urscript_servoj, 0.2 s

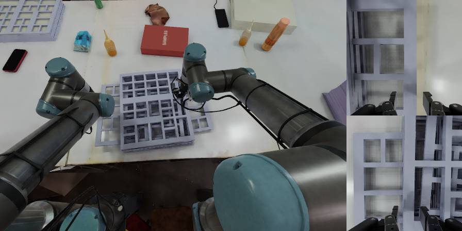R joints 95 -76 110 -123 -90 0, 505 -103 94, -2 0 -100, -8 100 1, 38. L joints 81 -82 121 -127 -91 -10, 472 336 81, -3 -2 -100, -2 100 -1, 45. Camera 116 8 818, 38 -5 -92, -6 -100 3
servoj([1.6560, -1.3303, 1.9282, -2.1462, -1.5691, 0.0062]) # right
rq_move(145) # right
servoj([1.4143, -1.4371, 2.1052, -2.2147, -1.5909, -0.1705]) # left
rq_move(123) # left

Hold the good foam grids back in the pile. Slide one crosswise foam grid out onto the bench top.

servoj([1.6571, -1.2825, 1.9601, -2.2260, -1.5689, 0.0073]) # right
rq_move(144) # right
servoj([1.4146, -1.3936, 2.1294, -2.2792, -1.5868, -0.1746]) # left
rq_move(125) # left
